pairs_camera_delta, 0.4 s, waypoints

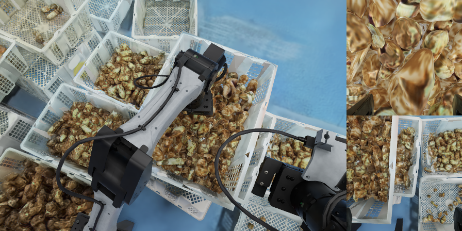R 217 115 420, 15 -9 98, 94 32 -11, 98. L 51 -14 685, 1 34 94, 100 5 -2, 73. Camera 1119, 1 -36 -93

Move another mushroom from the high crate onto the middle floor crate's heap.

R: position x=+0 y=+0 z=+0 grip=+1 | L: position x=-2 y=+13 z=+29 rotation rx=-2.4 ry=-1.4 rz=+0.5 grip=+1
